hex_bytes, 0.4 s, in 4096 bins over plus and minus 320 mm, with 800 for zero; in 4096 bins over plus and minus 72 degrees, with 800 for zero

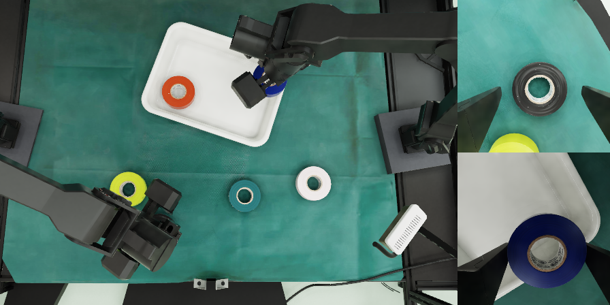R 118 713 274, -7 99 11, 80 -1 60, 71. L -117 745 -47, 24 96 -15, -52 -1 -85, 86. Camera 794, 4 99 16, 100 -4 0

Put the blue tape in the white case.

8607D78447EB8028784C580080080080080080000B
